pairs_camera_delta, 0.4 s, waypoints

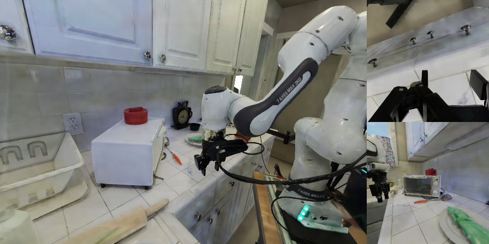R 112 205 610, 3 90 44, -92 20 -34, 60. Camera 448, 6 -95 -30

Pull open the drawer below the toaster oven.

position x=-10 y=+31 z=-56 rotation rx=+2.2 ry=-12.7 rz=-4.0
